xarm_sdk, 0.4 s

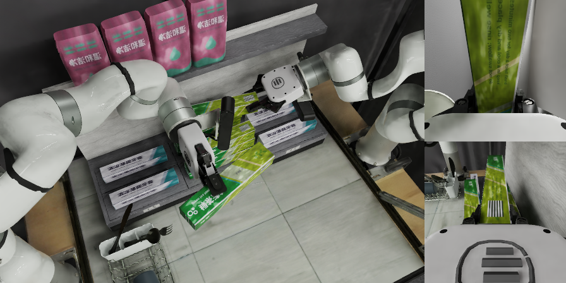R 193 -133 274, 13 91 -40, 99 -14 0, 36. L -79 88 413, -100 -4 -3, -3 -1 100, 39. Camera -322 210 1070, 47 -21 -86, -40 -92 1
right.set_servo_cartesian([193.3, -132.7, 274.1, -179.9, -66.4, 81.6])
right.set_gripper_position(347)
left.set_servo_cartesian([-78.6, 88.3, 412.8, 91.6, 0.4, -87.6])
left.set_gripper_position(372)

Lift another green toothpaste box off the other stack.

right.set_servo_cartesian([190.2, -136.0, 274.4, -180.1, -66.5, 81.9])
right.set_gripper_position(253)
left.set_servo_cartesian([-76.0, 92.2, 412.1, 103.9, 3.5, -88.0])
left.set_gripper_position(247)
